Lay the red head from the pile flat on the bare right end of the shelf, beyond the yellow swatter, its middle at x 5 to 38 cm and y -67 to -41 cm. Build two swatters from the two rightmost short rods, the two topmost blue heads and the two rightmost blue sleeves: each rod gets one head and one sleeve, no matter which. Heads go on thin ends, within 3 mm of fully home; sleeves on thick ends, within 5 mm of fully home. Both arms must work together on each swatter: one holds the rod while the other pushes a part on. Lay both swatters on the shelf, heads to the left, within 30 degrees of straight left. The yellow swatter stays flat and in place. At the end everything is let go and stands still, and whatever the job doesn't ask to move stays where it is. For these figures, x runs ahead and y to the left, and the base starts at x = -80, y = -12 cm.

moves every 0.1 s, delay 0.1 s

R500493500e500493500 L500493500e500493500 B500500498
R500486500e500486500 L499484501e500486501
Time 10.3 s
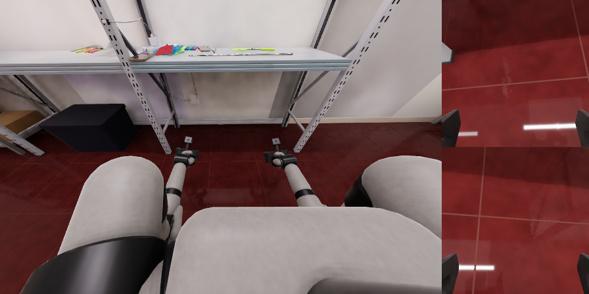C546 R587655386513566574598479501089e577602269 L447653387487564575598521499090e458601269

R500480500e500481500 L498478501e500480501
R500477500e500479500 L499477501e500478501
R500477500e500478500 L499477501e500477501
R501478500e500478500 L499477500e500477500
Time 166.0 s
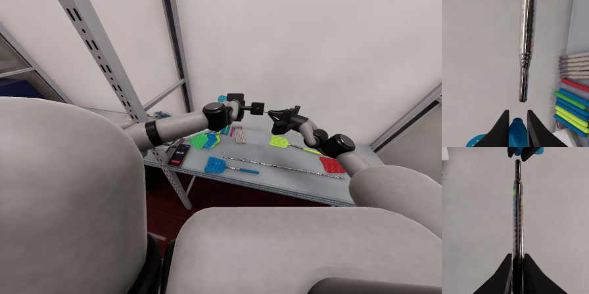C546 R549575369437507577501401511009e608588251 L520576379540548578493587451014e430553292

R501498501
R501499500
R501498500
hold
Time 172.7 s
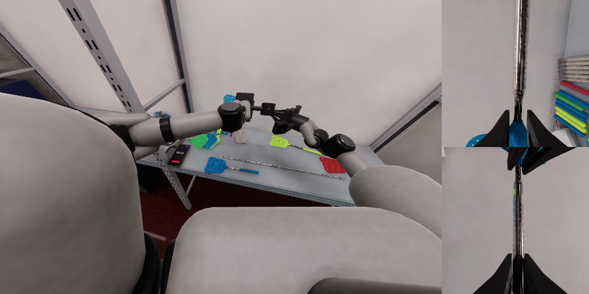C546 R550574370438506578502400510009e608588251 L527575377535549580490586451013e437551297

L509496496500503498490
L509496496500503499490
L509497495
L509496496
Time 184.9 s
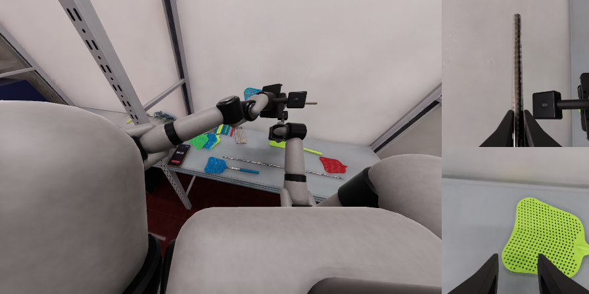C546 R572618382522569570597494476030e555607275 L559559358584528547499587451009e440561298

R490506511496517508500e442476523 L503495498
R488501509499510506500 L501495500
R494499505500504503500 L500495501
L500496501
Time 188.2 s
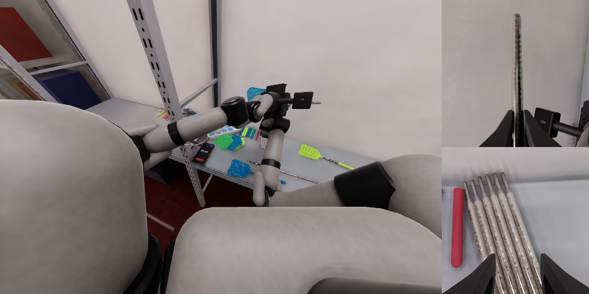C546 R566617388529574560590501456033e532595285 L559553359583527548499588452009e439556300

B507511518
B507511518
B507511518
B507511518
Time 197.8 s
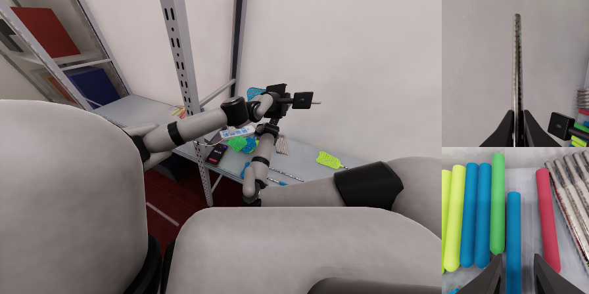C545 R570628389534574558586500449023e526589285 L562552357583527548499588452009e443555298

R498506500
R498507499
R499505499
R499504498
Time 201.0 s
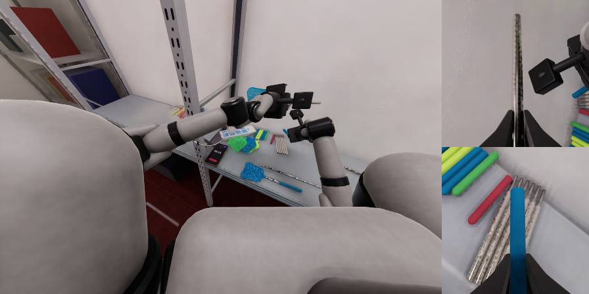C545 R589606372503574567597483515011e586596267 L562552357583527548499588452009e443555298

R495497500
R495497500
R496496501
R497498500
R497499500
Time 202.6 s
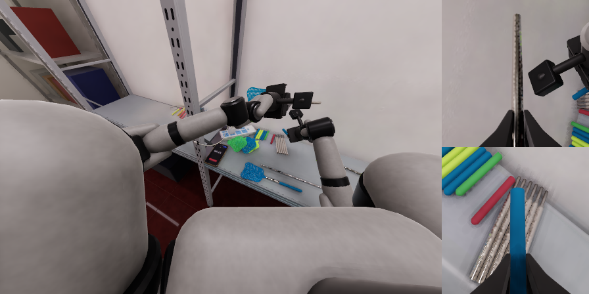C545 R588605372502574568597483516011e587596266 L563552357583527548499588452009e443555298

B494490483
B494489482
B493489482
B493489482
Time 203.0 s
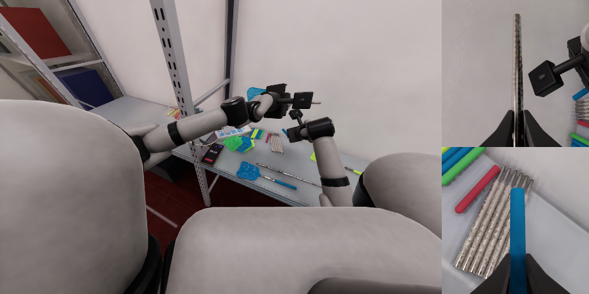C545 R589605374501574567597483517011e590596269 L564552358583527549500588452009e445554299

B493489482
B493489482
B493489482
B493489482
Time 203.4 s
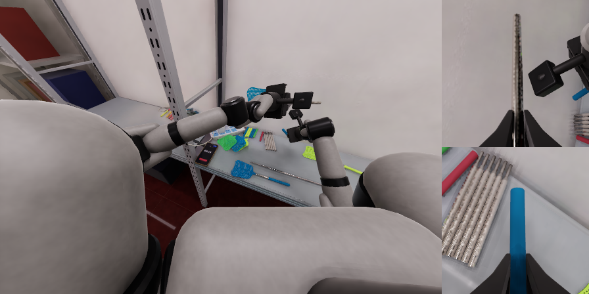C546 R589606373501574567597483517011e588597267 L564553357583527548499588452009e444555298

B493489482
B492489482
B492490482
B492490482
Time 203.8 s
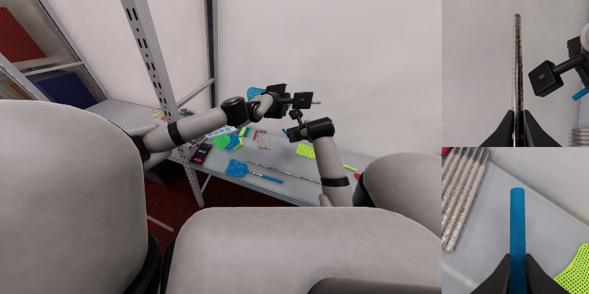C546 R586606374502574568597483516011e584597268 L561553358584527547499588452009e441556301

B493490482
B493489482
B493489482
B493489482
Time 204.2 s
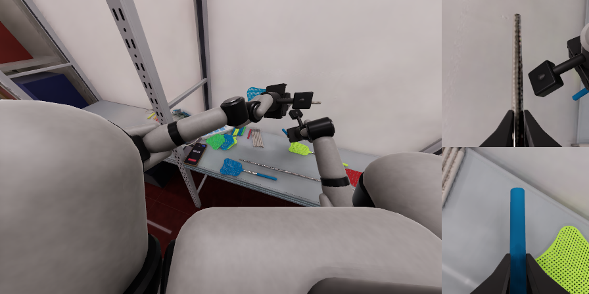C546 R588607373502574568597483516011e587598267 L563554357584527548499588452009e443557299

B492489482
B492489482
B492489482
B493489482
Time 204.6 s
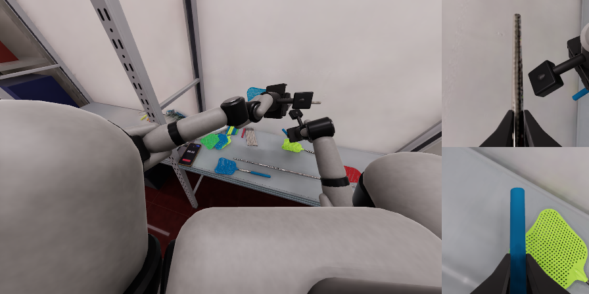C546 R589606373502574568597483516011e588597267 L564553357584527548499588452009e444555299

B493489482
B493489482
B493489482
B493489482
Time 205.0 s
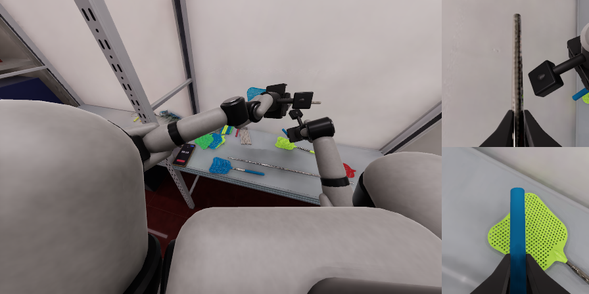C546 R587607373502574568597483516011e587598267 L562554357583527548499588452009e443556299

B494492487
B496495493
hold
hold
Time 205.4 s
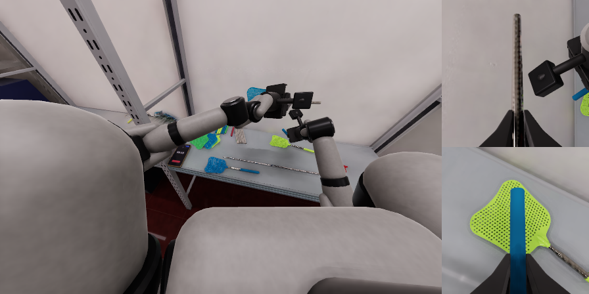C546 R586611373501574568597483517011e585602267 L561558357583527548499588452009e441560298

hold
hold
L495499503
L489500506499502500493
L475501515498505501493
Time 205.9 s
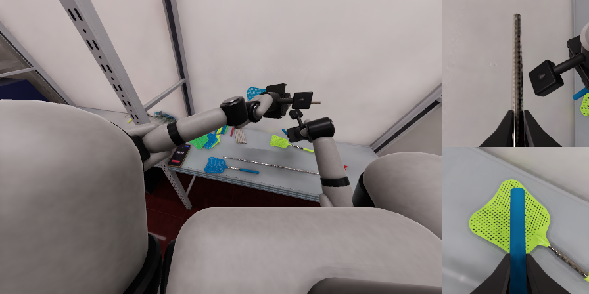C546 R586611373501574568597483517011e585602267 L560558358584526548499588453009e440560298

L465503522498506501493
R498496500501497499490 L454510530497506502493
R496493500503495497490 L452512529496508503493
R491487499506490494490 L450509531496508502493
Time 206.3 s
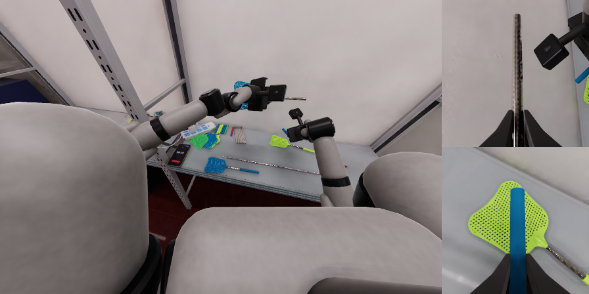C546 R585610373501573569596481518011e586602266 L546557366588528538493588452009e433559295

R487484498508485491490 L451507530496508502493
R483479497510480489490 L452508529496509502493
R481476497511478487490 L453506529497509501493
R482475496511478486490 L456505528497509500493
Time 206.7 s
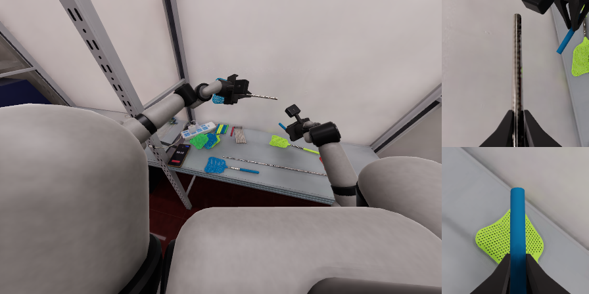C546 R580601373493562578586464536011e594599260 L525560379591532525484585450009e432558294

R481476496511478486490 L460504525497510500493
R482475497512478485490 L469510521498508500493
R487473498513479483490 L479514517499506500493
R485475497512478484490 L495522506500503499493
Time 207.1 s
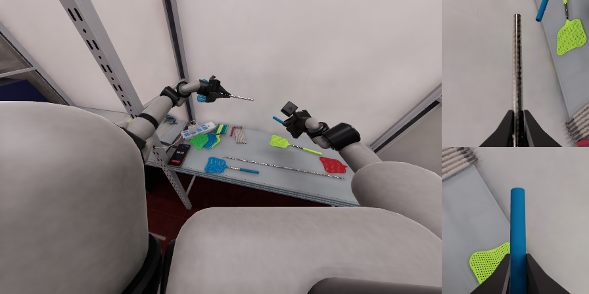C546 R571590373477550584562441552011e610585254 L507567389593535514477582448009e439559300

R483478496512478485490 L506523499
R482479497511478485490 L509517494502498498493
R483479498511479486490 L512514492501496498493
R486482500509484488490 L509508492501496499493
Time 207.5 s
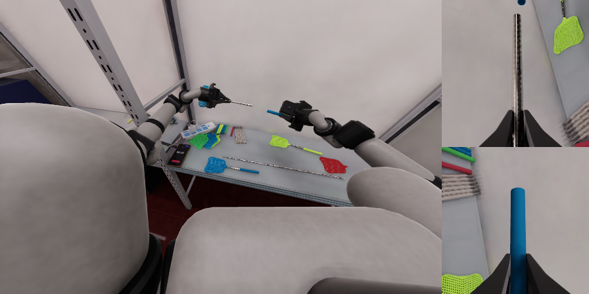C546 R562578372458540582530421554011e617574251 L509573389594532515479584450009e442562301

R485485500507488491490e507477508 L503504495501496499493
R486489502504493494490e506478510 L501503497500497499493
R488492504503497497490 L500504498
R493495504 L499503499
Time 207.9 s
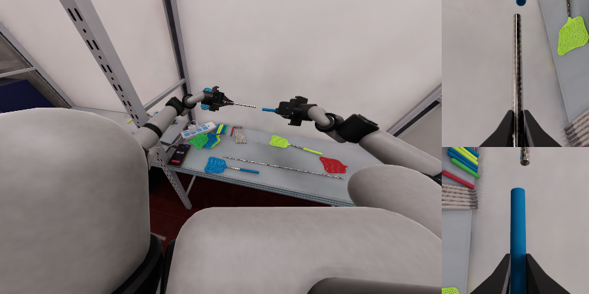C546 R556574371450539577513415551011e619567254 L512574387593530519482585450009e438565298

R496494504
R499494503
R502496502
R503496503
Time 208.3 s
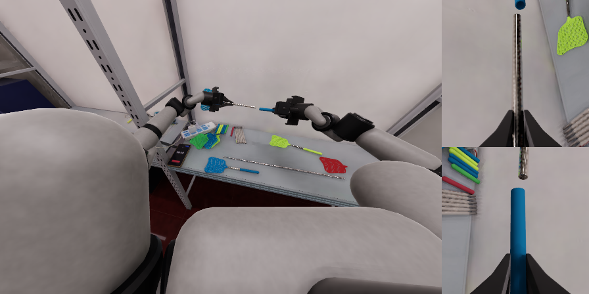C546 R554574372449539577512415551011e619566255 L511574387593530519483585450009e438565297

R503497502
R503496502
R503498502
R502498502
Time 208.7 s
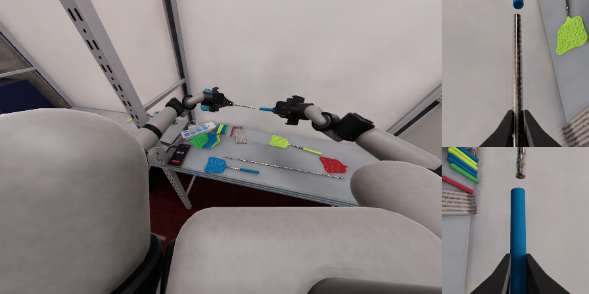C546 R554574372449538577512414550011e619566255 L511574387593530519483585450009e438565297

R501498501
R500498500
R500498500
hold
L501499499501499500493
L502499498
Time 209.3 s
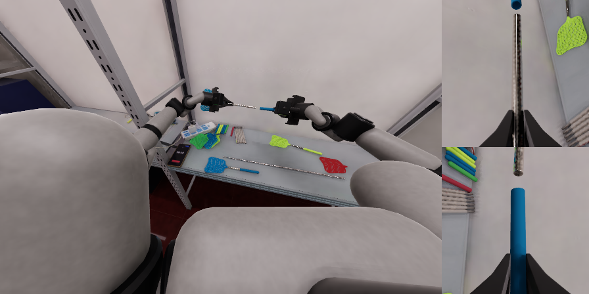C546 R554574372450538578512414550011e619566255 L511574387593530520483585450009e438565297

L503500496501498500493
L503499496501497500493
L503499496
L501499497501498501493
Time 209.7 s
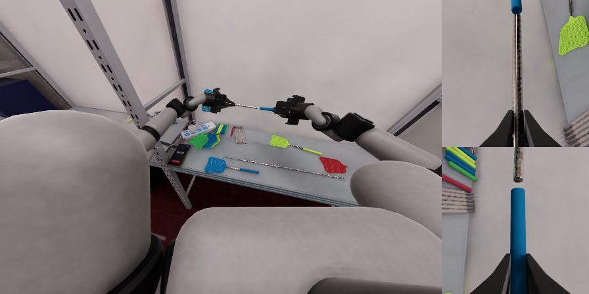C546 R554574372450538578512414550011e619566255 L513574385593530522484585451009e435566295

L501498498
L501499499
hold
hold
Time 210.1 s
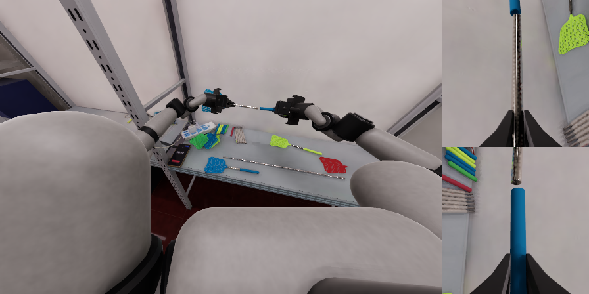C546 R554574372450538578512414550011e619566255 L513574385592531524484586451009e434566294

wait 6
L500498499500499499493
L501497499
L501498498
L501498499
L501498499501499500493
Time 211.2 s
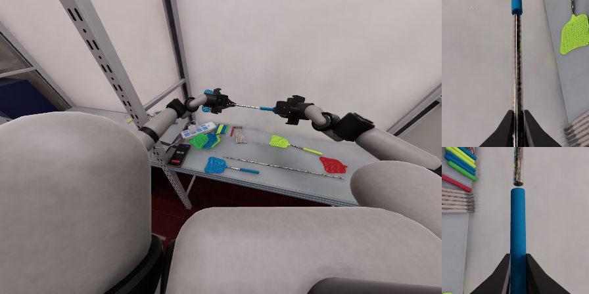C546 R554574372450538578512414550011e619566255 L514574385592530524485586451009e434566294

hold
hold
hold
hold
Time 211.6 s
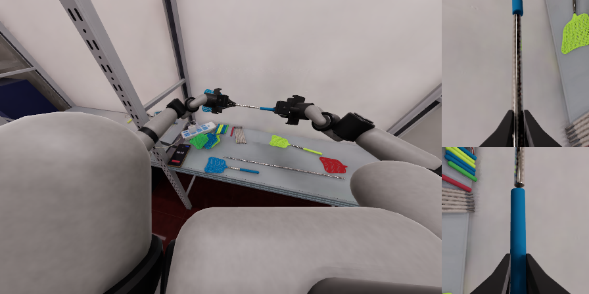C546 R554574372450538578512414550011e619566255 L514574385592530525486586452009e434566294

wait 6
L500499499
L501499499
L501499499
L502499499
L502499498500499500493
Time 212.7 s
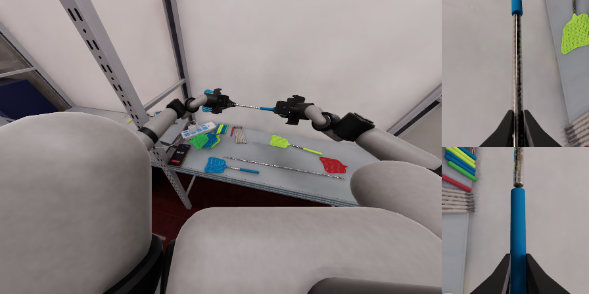C546 R554574372450538578512414550011e619566255 L514574384592530526486586451009e433566293

L502500498
L501500499
L501500499
L502499499
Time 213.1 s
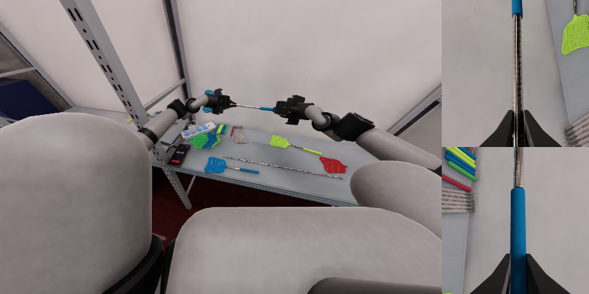C546 R554574372450538578512414550011e619566255 L515574384592530526486586451009e433567293

L503499499
L503499499501499500493
L504499498
L503500498
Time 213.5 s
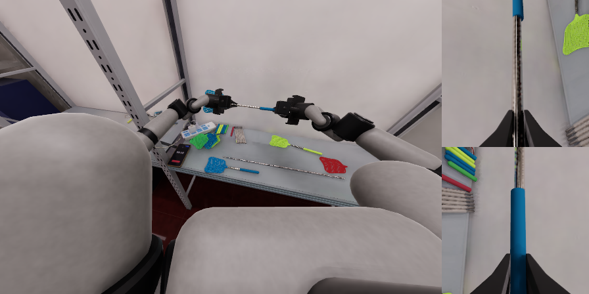C546 R554574372450538578512414550011e619566255 L516574383592529527487586452009e433567293

L502500499
L502499499
hold
hold
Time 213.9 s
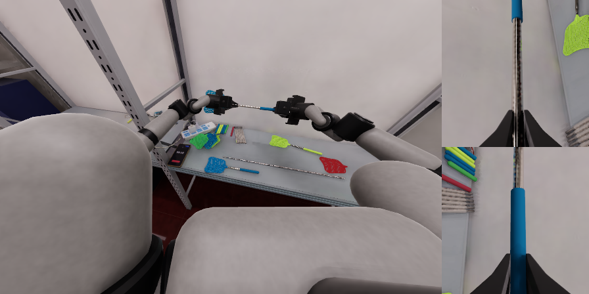C546 R555574372450538578512414550011e619566255 L517574383592529528487587452009e433567292

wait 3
L501500499499500499493
L501501499
R499499500 L502501499
R498499501e502491503 L502501499
R497498501e502490504 L503501499
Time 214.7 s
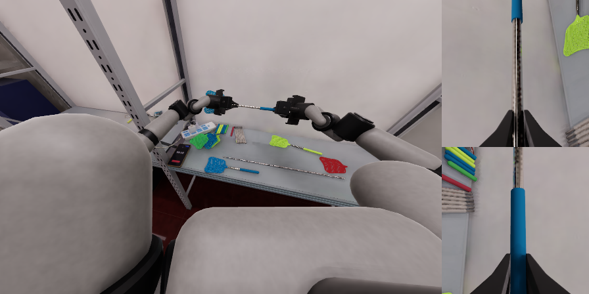C546 R554574372450538578512414550011e619566256 L517574383592529528487586451009e433567292

R497497501 L504500499
R498497501 L504499499
R499497501 L504499499
R499496501 L503499499
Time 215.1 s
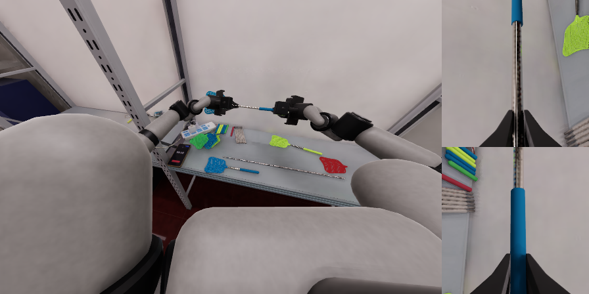C546 R554574373450539578512414550011e619564256 L517575383592529528488586451009e433567292

R499496500 L503499499
R499496500 L503499499
R500498501 L503499499
R500498501 L502499499
R499497500 L502499499
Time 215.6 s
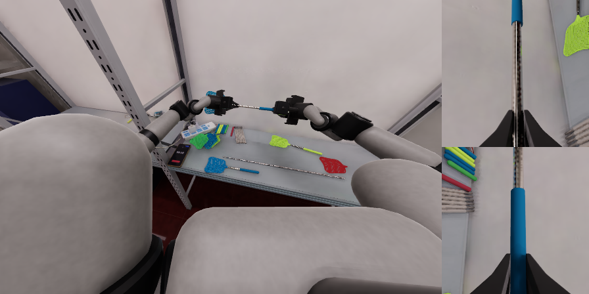C546 R554574373451538578512414550011e619564256 L517575383592529528488586451009e433567292

R500498500
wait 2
R499500500503501499490
R499499500506501498490
R498499499512500497490 L502500498
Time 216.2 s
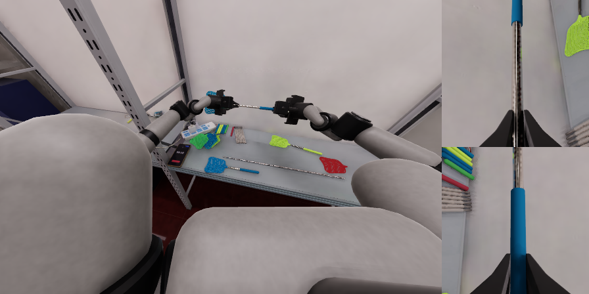C546 R554574373452537579512413548011e619564256 L517574384592528529489586451008e433568292

R498500499517499495490 L503499498
R498500500520499495490 L503500498
R498500499521499495490 L503500497
R497500499511499498490 L504499497
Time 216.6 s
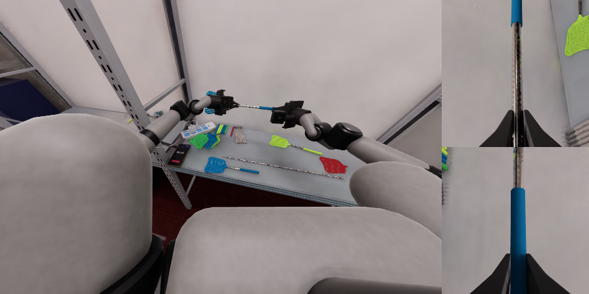C546 R554574374454520587505403524011e619566255 L518574384591529529489586451008e433568292

R497500499500500501490 L505499497
R496498499487499504490 L505498497
R495497499478499506490 L505498497
R494494499480498504490e504479509 L505497497
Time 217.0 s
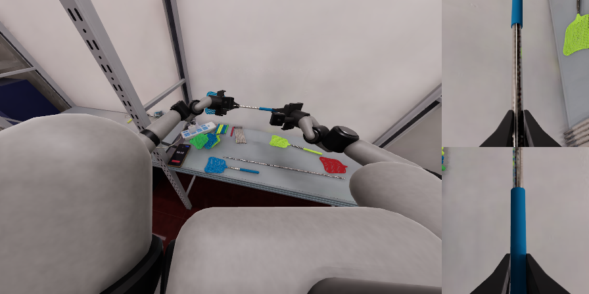C546 R554575374454523586508405530011e619567255 L518575383591529529488586450008e433568292

R495495499485499503490e503480509 L504498498
R496497500498499500490 L504498499
R497497500509499497490 L503499499
R496499499519499496490 L503499498
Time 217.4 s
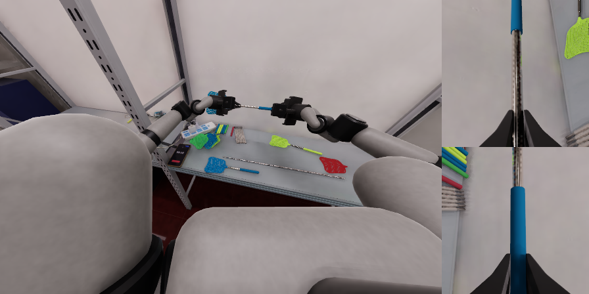C546 R553574374453533582510410542011e619562257 L519575383592529528488586451008e433568293

R495500499524499495490 L503499498500501499493
R495500499516499497490 L504500498
R498500499506499499490
R498499500493499502490 L501499501
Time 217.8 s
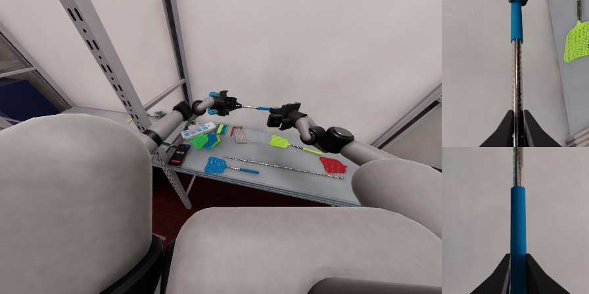C546 R552574374454515587504402519011e618567256 L521575382592528527488586451008e434568293

R497499500483500505490 L501498500
R497496500479499505490e505477507 L501498500
R497495499481499504490e504475508 L502498500
R498495499487499502490 L502498499
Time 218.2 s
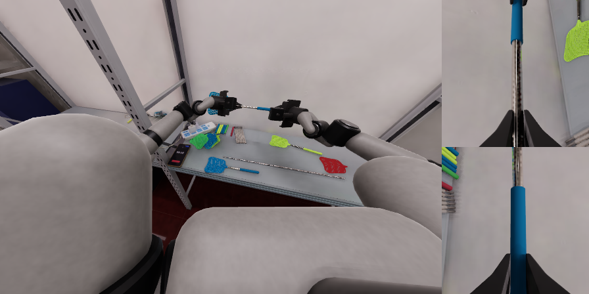C546 R552575374453530583511409539011e619563258 L521575382592528527488586451008e434568293

R497496499491499501490 L502498500
R497497499495499501490 L501498500
R497497500
R497498499
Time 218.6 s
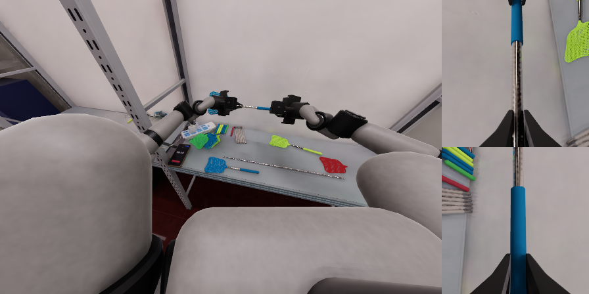C546 R552574374452539579512414549011e620559259 L521575382592528527488586451008e434568293

R498497499
R498498499
R497499499
R498498499
R498497499
R498498499
R498498499
R498498499
R498498499
R498498499
R498498499504499499490 L501499499
R498498500507499499490
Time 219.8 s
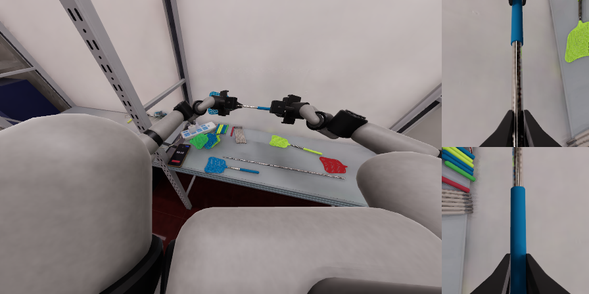C546 R551574374451538579512414549011e620560259 L522574382592528528489586451009e434568293

R497500500513500497490 L502500500
R497502500517500496490 L502501500
R497502499520500496490e497511497 L504501499
R497501499521500495490e496513498 L505501498
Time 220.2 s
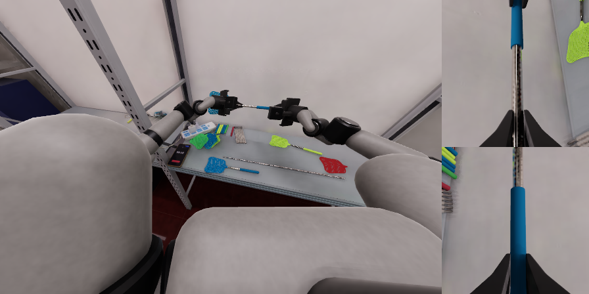C546 R551573375453525584507405532011e619563258 L522574383592527528489586451008e434568293

R496501499511500497490 L506501498
R496501499501500500490 L507500497
R495500499488500503490 L508499497
R494498500478499506490 L509500496
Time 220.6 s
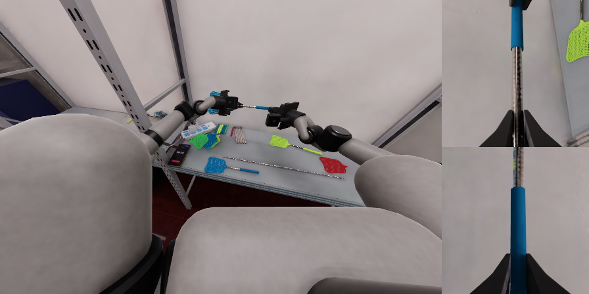C546 R551574375454518587505403522011e618565258 L522575383592528529489586450009e434568293

R494496499480499504490 L509497496
R498496501485501502490e502478509 L507496498
R498499501498501500490e501487504 L506499498
R498498501510500496490 L507498497
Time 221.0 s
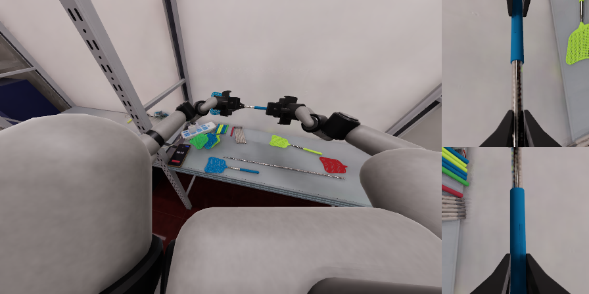C546 R548574375452535580511411545011e619560261 L524575382592528528489586451009e435569293

R497500500520500495490 L508499496
R496501499524500495490 L508500496
R495503499516500497490 L509501495
R497502500507500499490 L508500496
